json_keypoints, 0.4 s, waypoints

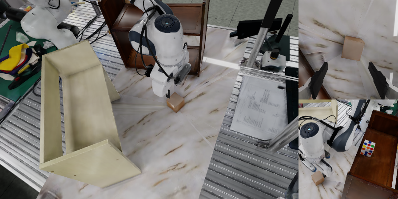R 641 -46 127, -2 3 -100, -15 -99 -3, 84. Camera 857 -445 771, -38 40 -84, 88 45 -18
{"arm": {"points": [644.2, -49.3, 247.3, 649.0, 5.8, 128.7, 633.6, -97.4, 126.0]}}

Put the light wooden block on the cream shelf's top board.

{"arm": {"points": [676.1, -66.6, 199.9, 674.7, -9.7, 81.9, 638.6, -108.7, 81.6]}}
